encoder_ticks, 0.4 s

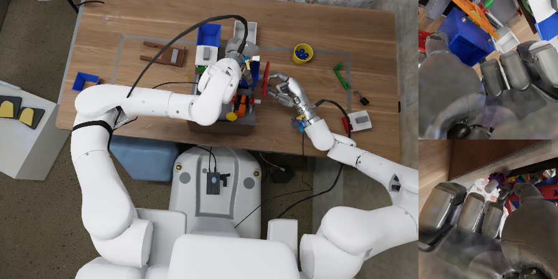R joints -6 -71 -105 -97 30 39 -33, 508 -130 154, 16 94 -31, -97 21 12, 16, tips -58 -147 234, -55 -172 234, -29 -143 139, -8 -144 134, 11 -149 126. L joints -14 34 83 -131 45 68 -61, 504 -49 254, -1 0 -100, 100 0 -1, 61, tips -72 133 222, -73 210 223, -33 153 124, -12 156 120, 8 161 112. Camera 107 43 1037, 20 2 -98, 8 -100 0
1984,1243,857,947,2384,2495,1676,16,-58,-147,234,-55,-172,234,-29,-143,139,-8,-144,134,11,-149,126,1890,2438,2988,563,2555,2827,1349,61,-72,133,222,-73,210,223,-33,153,124,-12,156,120,8,161,112

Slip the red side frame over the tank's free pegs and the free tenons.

1984,1243,857,947,2384,2495,1676,0,-58,-147,234,-55,-172,234,-29,-143,139,-8,-144,134,11,-149,126,1907,2441,2995,565,2559,2823,1366,17,-72,133,222,-73,210,223,-33,153,124,-12,156,120,8,161,112
